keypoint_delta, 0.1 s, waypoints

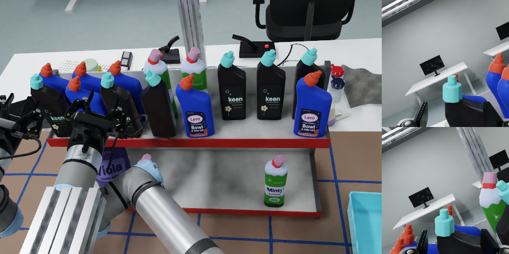R -295 616 666, 11 0 99, 90 43 -10, 62. L -512 618 688, 11 1 99, 90 43 -10, 63. Camera 1196, -10 74 66, 99 13 0

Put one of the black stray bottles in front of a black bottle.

R487501502504504499496501500 L500500500504502500497496501
